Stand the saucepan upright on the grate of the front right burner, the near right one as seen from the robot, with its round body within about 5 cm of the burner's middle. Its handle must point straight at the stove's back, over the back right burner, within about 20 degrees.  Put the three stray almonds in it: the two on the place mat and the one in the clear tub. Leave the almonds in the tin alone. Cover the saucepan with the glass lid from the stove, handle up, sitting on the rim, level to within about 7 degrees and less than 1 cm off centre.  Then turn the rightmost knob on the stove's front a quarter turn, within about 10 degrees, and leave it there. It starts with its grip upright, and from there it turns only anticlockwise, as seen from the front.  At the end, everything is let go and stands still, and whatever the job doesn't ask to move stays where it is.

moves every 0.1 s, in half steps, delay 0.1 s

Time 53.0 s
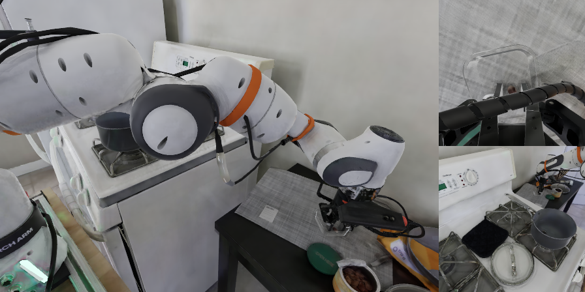C531 R593641356502600507598500479030e479535336

R494512495498496502470
R494512495498496502473
R492514495498498502482
R492514495500498502488
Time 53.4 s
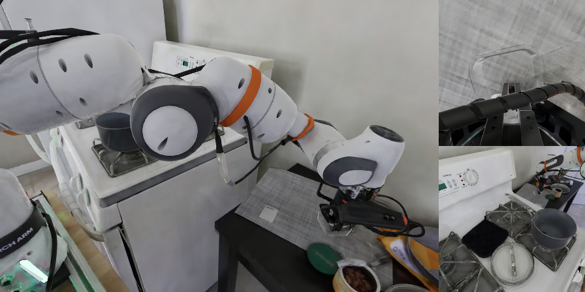C531 R593641356502600507598500479012e479535336

R492512495500498502488
R493512493500498502488
R493512493
R493512493
R493512493
R492500495
R492488495
R490454495
R490420495
R487382491
R479352488
R446354495
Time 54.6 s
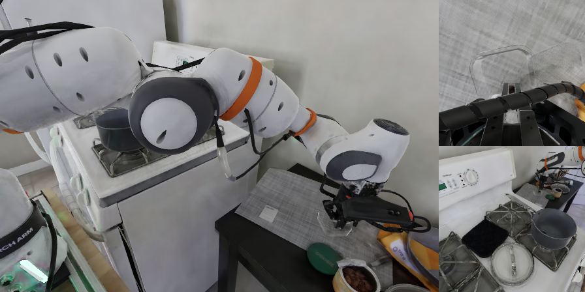C531 R595634356504600507598498480012e479531336

R413370505497500508490
R363390522497500510490
R329402539495498508490
R302406548495500506490
